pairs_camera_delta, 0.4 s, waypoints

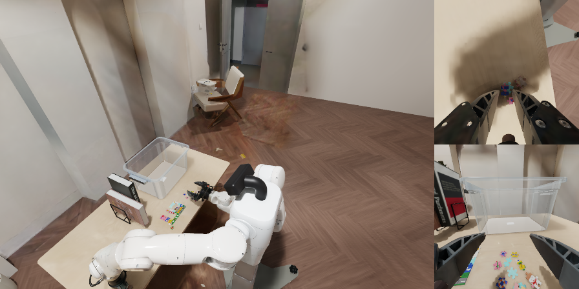R -172 287 1377, -85 -24 46, 52 -49 70, 86. L -458 688 999, 2 80 60, 73 39 -55, 23. Camera 1169, 0 -79 -61

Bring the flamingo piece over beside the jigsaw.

L: position x=+0 y=+0 z=+1 rotation rx=+0.0 ry=-0.3 rz=+0.6 grip=-13
